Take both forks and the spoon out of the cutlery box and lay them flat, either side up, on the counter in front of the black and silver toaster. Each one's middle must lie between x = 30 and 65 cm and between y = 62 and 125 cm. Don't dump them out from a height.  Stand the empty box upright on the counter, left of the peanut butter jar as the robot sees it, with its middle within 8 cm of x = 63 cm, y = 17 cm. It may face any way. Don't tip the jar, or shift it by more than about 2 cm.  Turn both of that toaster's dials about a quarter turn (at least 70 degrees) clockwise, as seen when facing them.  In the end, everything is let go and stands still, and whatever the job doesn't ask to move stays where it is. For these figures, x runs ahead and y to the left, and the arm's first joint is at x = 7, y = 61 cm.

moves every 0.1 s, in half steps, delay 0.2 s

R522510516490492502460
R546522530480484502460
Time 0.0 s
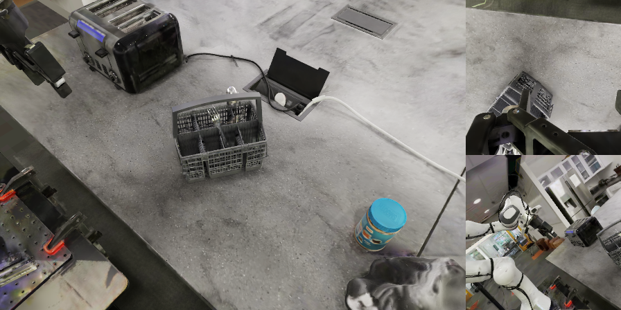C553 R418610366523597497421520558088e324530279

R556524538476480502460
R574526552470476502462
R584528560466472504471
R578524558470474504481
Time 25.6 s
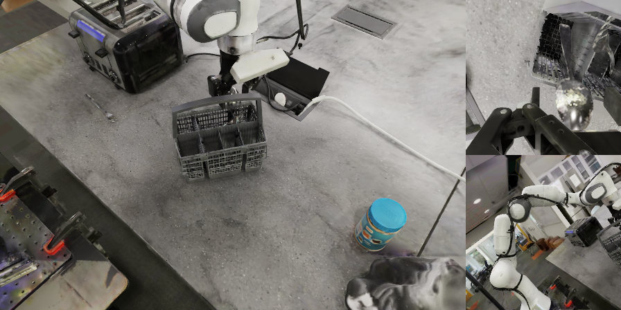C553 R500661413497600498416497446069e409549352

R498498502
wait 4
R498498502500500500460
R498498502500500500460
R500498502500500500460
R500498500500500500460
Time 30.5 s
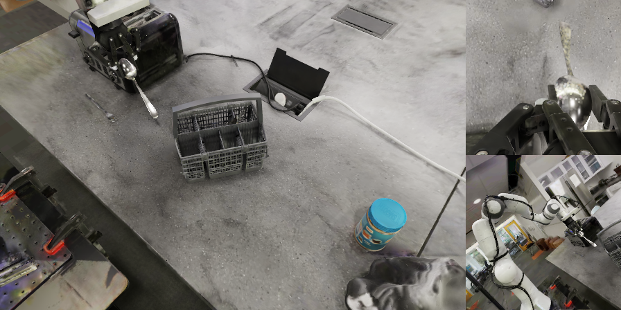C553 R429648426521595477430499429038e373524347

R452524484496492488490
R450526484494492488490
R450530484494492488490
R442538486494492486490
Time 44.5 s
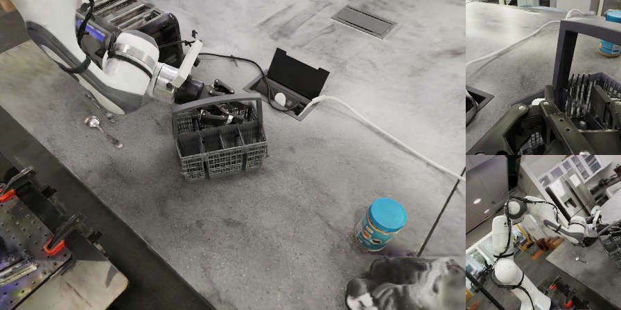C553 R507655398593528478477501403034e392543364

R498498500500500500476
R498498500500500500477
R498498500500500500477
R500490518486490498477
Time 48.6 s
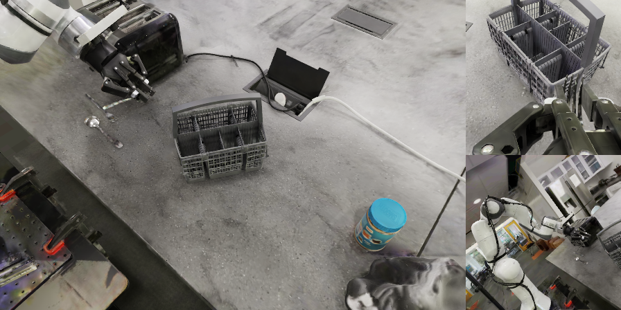C553 R446648403573559465459497409024e369523347

R424536458508516516490
R422536458510516516490
R420540458510518516490
R410546455512522518490
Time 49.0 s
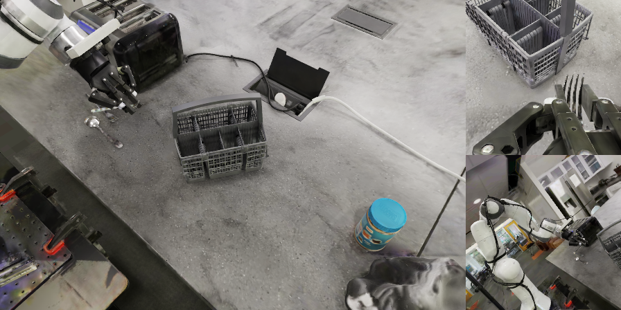C553 R437655399565566464452499412024e368522346

R424534460508518516490
R424536458510518516490
R422542458512520518490
R414550454514522520490
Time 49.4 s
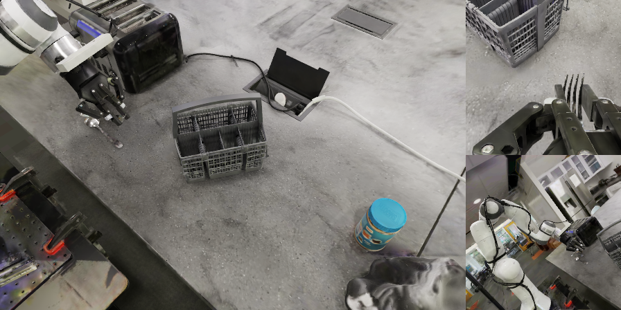C553 R428662395557573463445501417024e368522346

R428538460510518516490
R430542462508518514490
R430550462508518514490
R428560462510520516490
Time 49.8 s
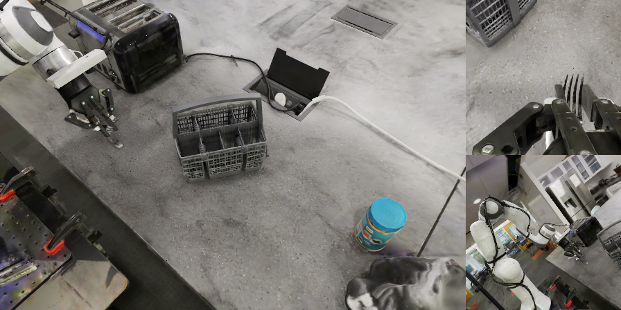C553 R419669392549579464438502421024e368522346

R442552466506516514490
R452552470502514512490
R462550476502510510490
R468550480500510508490
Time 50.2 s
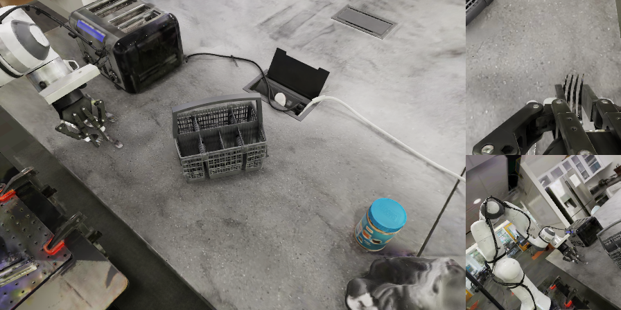C553 R412676389542584465434502425024e368523348

R472546480500508506490
R476540482498506506490
R480532484498506504490
R484526486
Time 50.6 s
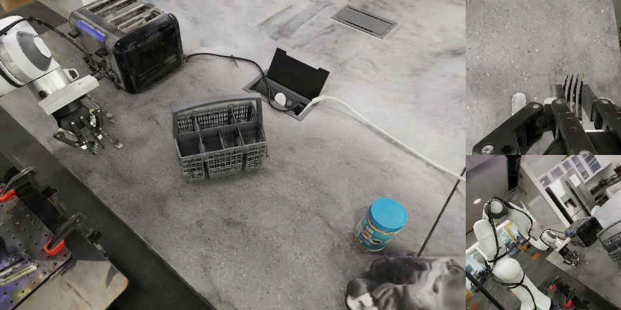C553 R408682387539585465431501427024e369525351

R488524488
R488524490500502502490
R488524490
R492518492
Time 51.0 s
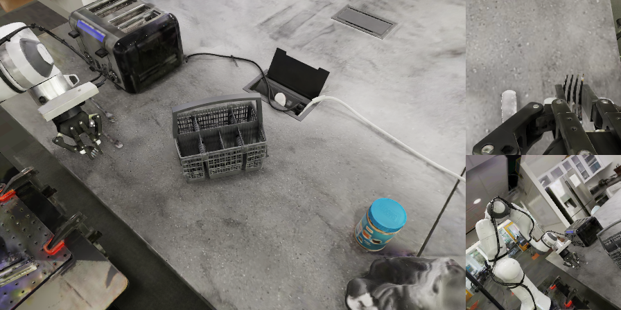C553 R406685387537586465430501429024e370526353

R494512490
R498508490
R498508490
R498508490
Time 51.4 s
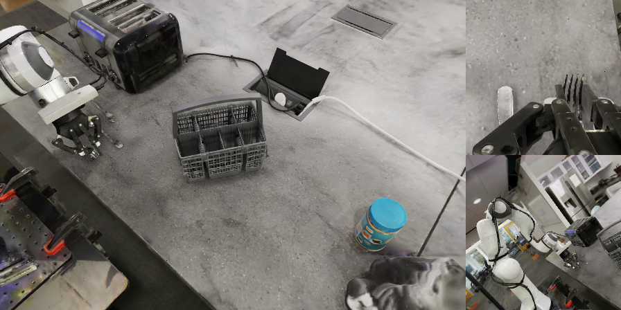C553 R406687387537586466430501429024e371527355

R498508490
R498508490
R498506490
R498504494
R498502496
hold
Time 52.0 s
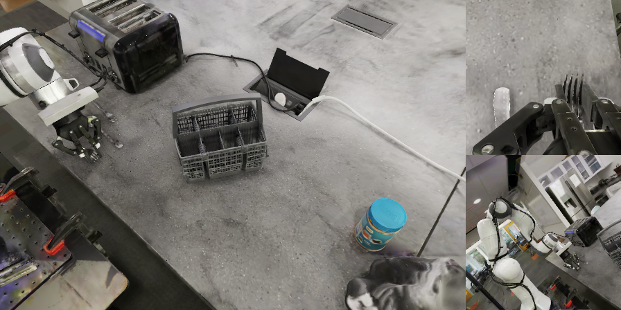C553 R405688386536586465430501429024e371527355

hold
hold
hold
R500496500500502500517
R500494500500502500517
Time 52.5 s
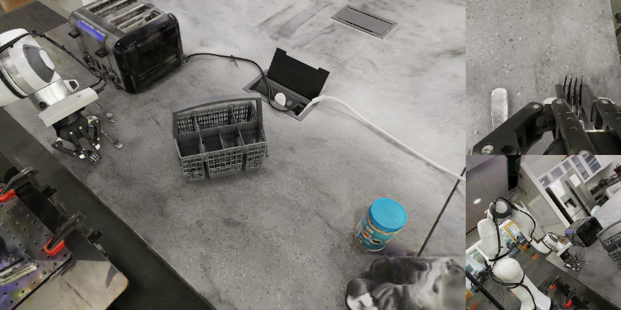C553 R405688385536586464430500429023e371528356

R500492502500502500517
R498490502500502500510
R494480508
R490468512
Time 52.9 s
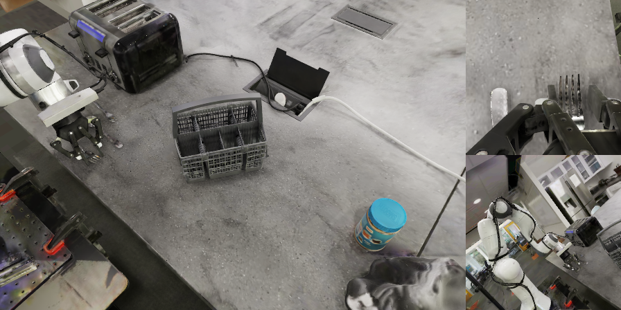C553 R405688385536586464430500429040e371528355

R502424514498496498500
R516382512498492496500
R542362510498480494500
R558358504496470494500
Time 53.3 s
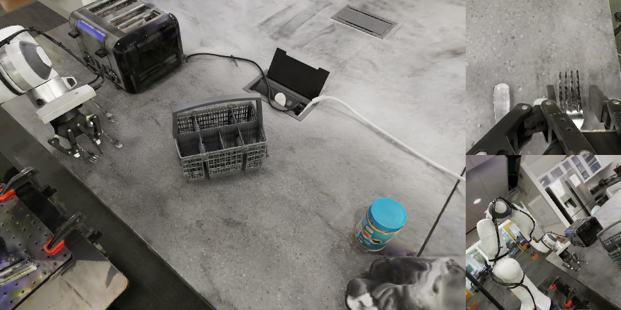C553 R405684388538585465431501428040e369525351

R576368492496462492500
R588380485494454490500
R604388481494452488500
R612390481492450488500
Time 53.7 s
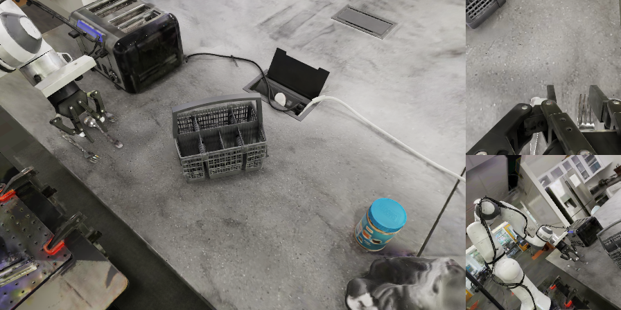C553 R416665391548583471444505417040e366519338

R614392485492450488500
R614394489494450488500
R612398493496448490500
R610400493496448490500
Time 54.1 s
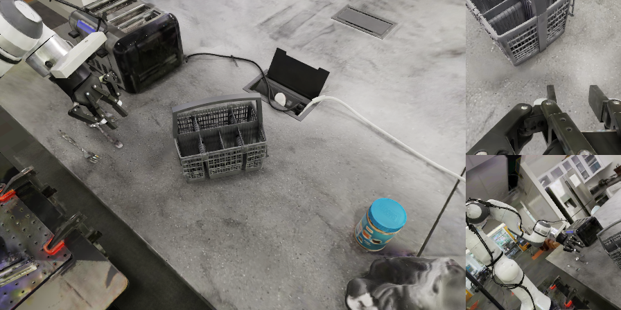C553 R435650390561577481465505406040e363516326

R608406495494448490500
R606410499494446490500
R598422503494448490500
R592432507494450490500
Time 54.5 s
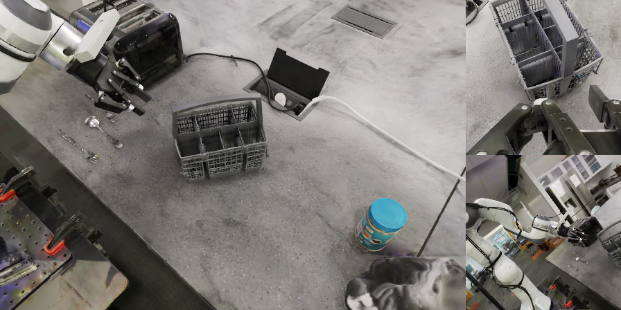C553 R453637389570572496490504401040e362515317

R570448508496460492500
R572456512496468494500
R574460514496472494500
R578466516496474496500
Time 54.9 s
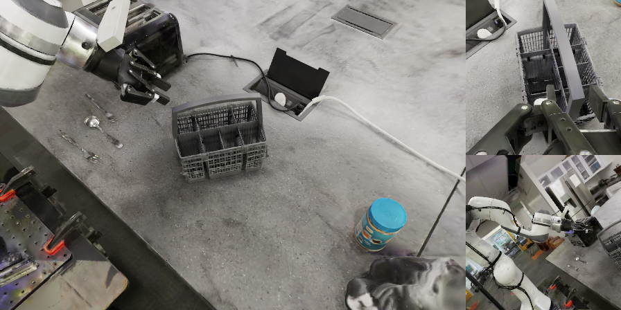C553 R464630388573568508508503400040e362515314

R576480516496480498500
R570494516496484498500
R560502518496488500500
R552504518498490500500
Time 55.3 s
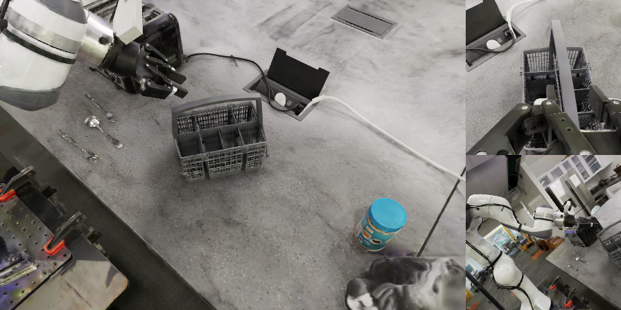C553 R474625388574566514518501402040e365515316

R544504518500492500500
R538500516502494500500
R534498516
R530498514
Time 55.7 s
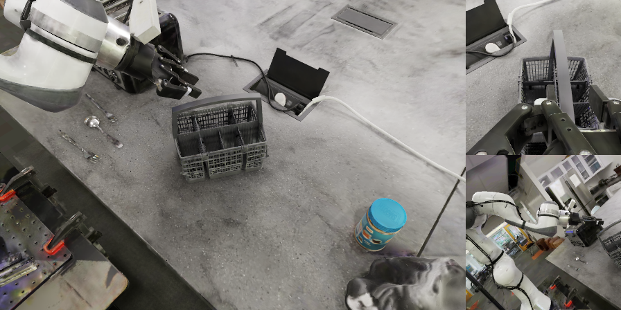C553 R481626389574565516522498403040e370516320

R530496514
R528496514504496502500
R522496512
R518494512
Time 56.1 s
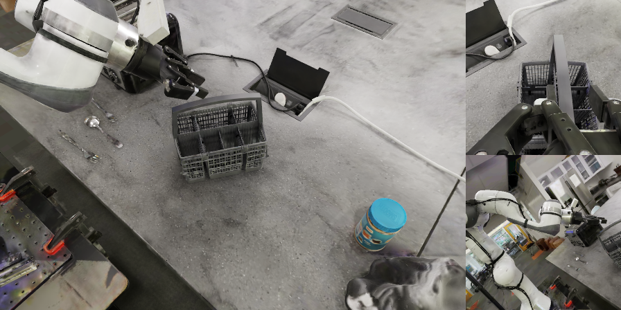C553 R484627390574565516523499403040e372517322

R512494510
R510492510
R508492510
R508492510
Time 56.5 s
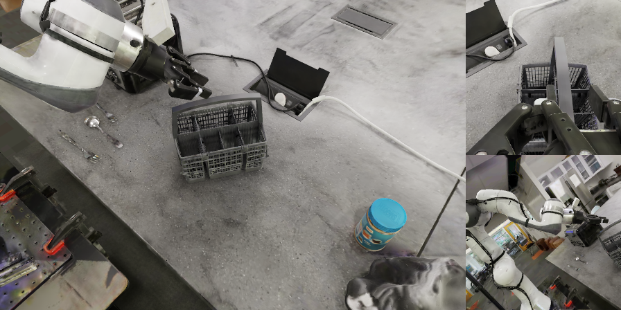C553 R485627390574566517523499403040e373517323

R506494508
R504496506
R502498504
R500500504
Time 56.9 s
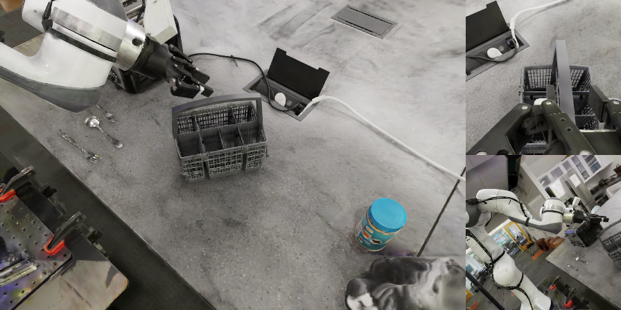C553 R486626390573566518524500403040e374517324

R498500504
hold
hold
hold
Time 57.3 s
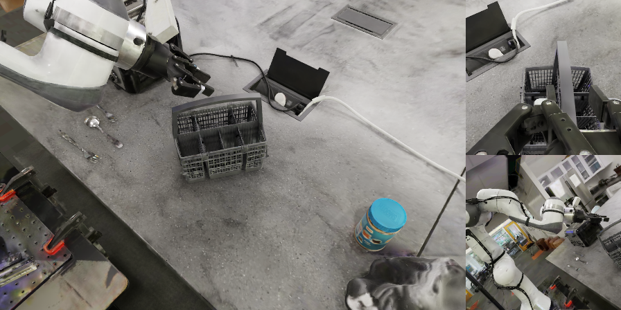C553 R486626391573566519524500403040e374518324

hold
hold
R508520500498500500510
R514538500498500500510
R520548502500500500508
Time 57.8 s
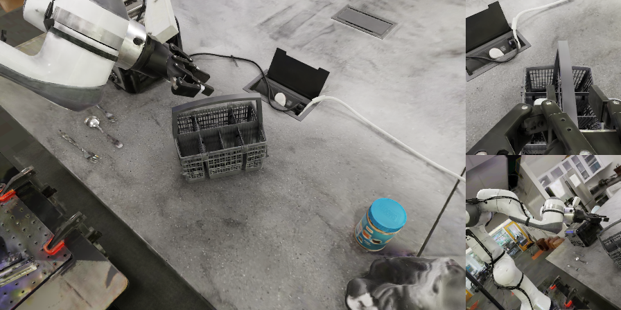C553 R486626391573566519524500403041e374518324

R520540504
R520536506
R516530506
R514528506
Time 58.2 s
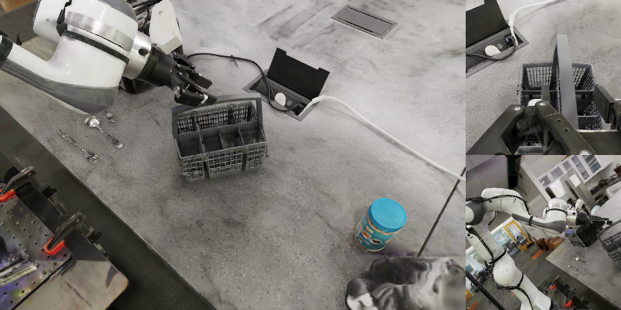C553 R488632390573566518524500403050e378519328

R512524508
R510522508
R508520508
R508520508
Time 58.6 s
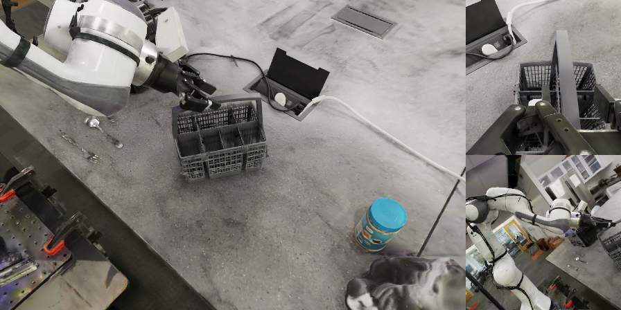C553 R490636390573565518524500403050e380521331

R508520506
R506514504
R504508504
R502502504
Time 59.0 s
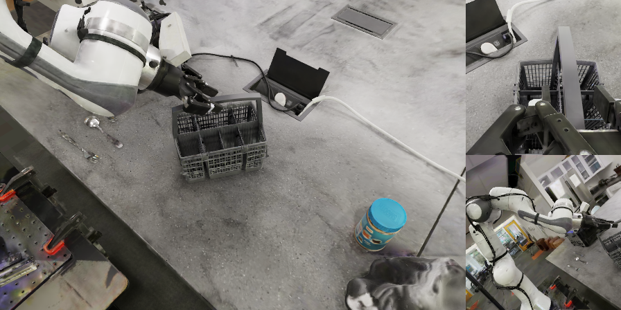C553 R491639391573565518524500403050e382522334

hold
hold
hold
hold
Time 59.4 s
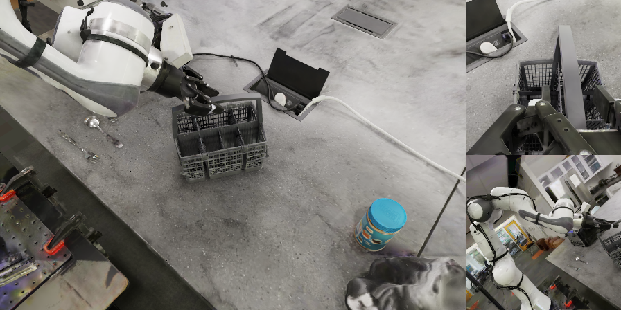C553 R491639391573565518524500403050e382522334

R500500500500500500460
R500500500500500500460
R500500500498500500460
R500500500498500500462
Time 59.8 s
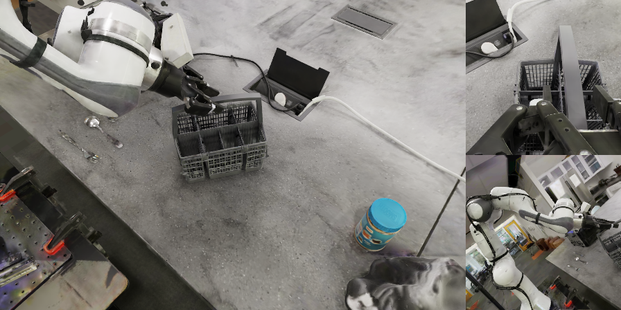C553 R491639391573566518524500403038e383522334

R500500500498500500472
R500500500498500500481
R500500500498500500483
R500500500498500500483
